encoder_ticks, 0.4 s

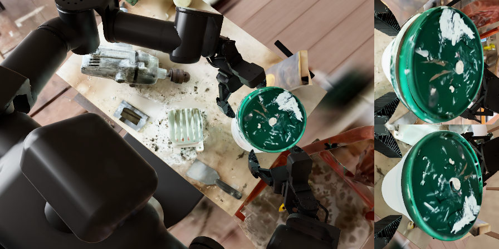R joints 33 -47 -23 -141 -26 51 38, 348 -256 178, 47 52 -71, 74 -67 1, 105. L joints -61 23 -73 -95 26 41 -47, 409 -134 177, -12 -68 -72, -98 19 -1, 105. Camera 160 -88 1017, 10 8 -99, 62 -78 0
2420,1510,1787,445,1756,2632,2484,105,1356,2307,1217,962,2347,2509,1508,105

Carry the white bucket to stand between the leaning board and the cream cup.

2279,1488,1914,421,1723,2689,2440,105,1370,2393,1251,885,2376,2499,1502,105
